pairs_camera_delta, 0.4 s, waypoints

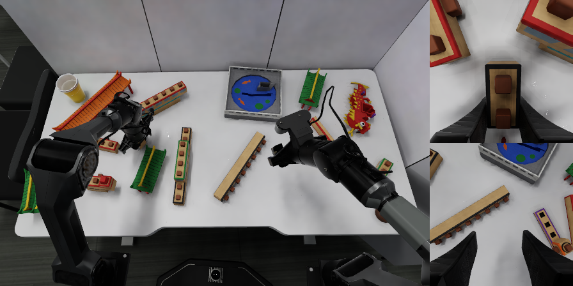R 179 11 713, -18 -6 98, 92 -37 15, 51. L -249 -3 921, -9 38 92, 53 -76 37, 31. Camera 852, -2 -42 -91

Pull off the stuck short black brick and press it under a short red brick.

R: position x=+0 y=+0 z=+0 grip=+1 | L: position x=-1 y=+17 z=+13 rotation rx=-2.7 ry=-0.4 rz=+0.0 grip=-31
